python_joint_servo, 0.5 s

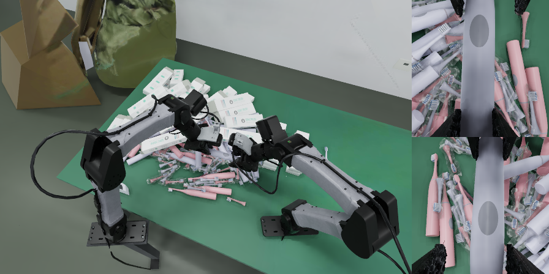R joints 26 63 47 -41 -32 -36, 202 -113 172, 18 67 -72, 95 -31 -5, 47. L joints -42 108 95 -63 31 63, 243 -24 175, -20 -51 -84, -94 34 1, 24. Camera -173 4 884, 56 -2 -83, -4 -100 0
right.servo_j([0.459, 1.096, 0.815, -0.724, -0.554, -0.626])
right.gripper.move(0.047)
left.servo_j([-0.733, 1.886, 1.664, -1.108, 0.539, 1.106])
left.gripper.move(0.024)

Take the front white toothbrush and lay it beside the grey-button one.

right.servo_j([0.471, 1.096, 0.813, -0.686, -0.504, -0.605])
right.gripper.move(0.046)
left.gripper.move(0.000)
